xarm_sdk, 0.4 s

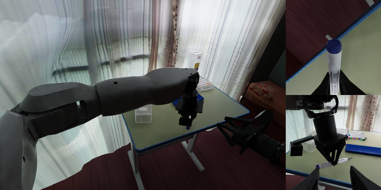R 486 -220 157, 82 56 -9, 57 -82 0, 45. L 590 -146 63, 0 -20 -98, 40 90 -18, 13. Base. Camera 154 61 536, 80 0 -60, 0 -100 -1
right.set_servo_cartesian([486.4, -220.5, 156.8, -178.6, -85.1, 33.1])
right.set_gripper_position(425)
left.set_servo_cartesian([589.6, -145.9, 62.9, -169.4, 4.6, 157.0])
left.set_gripper_position(123)
base.move(0.0, 0.0, 0.0)

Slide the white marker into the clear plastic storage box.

right.set_servo_cartesian([486.4, -220.3, 157.5, -181.3, -85.6, 35.9])
right.set_gripper_position(422)
left.set_servo_cartesian([590.7, -125.9, 111.4, -156.7, -15.2, 172.3])
left.set_gripper_position(0)
